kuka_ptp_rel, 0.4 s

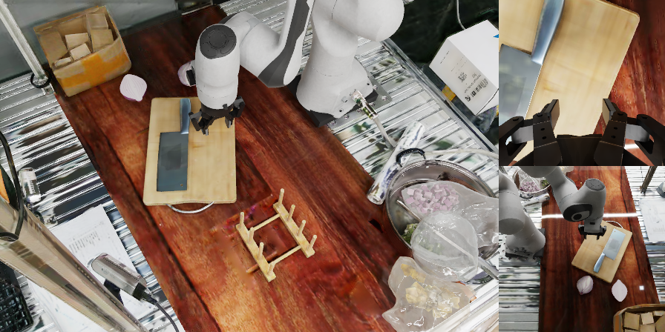R joints 19 -6 -22 -167 -25 160 72, 331 -6 100, 0 -11 -99, -100 10 -1, 52. Camera 578 556 1000, -25 -41 -88, -87 49 2

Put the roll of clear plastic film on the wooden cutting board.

PTP_REL {A1 4.25, A2 -4.66, A3 7.12, A4 -3.12, A5 -3.86, A6 -4.69, A7 2.50}
